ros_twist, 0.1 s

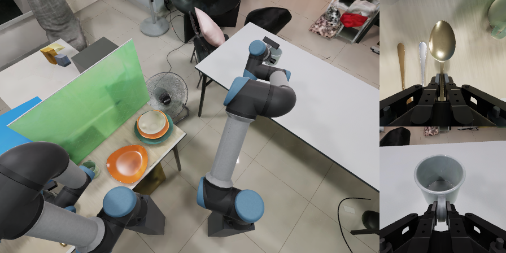R 857 -468 302, 50 -50 -70, -71 -71 0, 12. L 14 588 109, 6 5 -100, 60 -80 -1, 6. Camera -143 -17 1229, 49 1 -87, 3 -100 1

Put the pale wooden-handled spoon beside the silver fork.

right_twist: {linear: {x: 0.003, y: 0.272, z: -0.072}, angular: {x: 0.04, y: 0.17, z: 0.65}}
right_gripper: {position: 0.000}
left_twist: {linear: {x: -0.007, y: -0.014, z: -0.006}, angular: {x: -0.02, y: 0.02, z: 0.00}}
left_gripper: {position: 0.000}
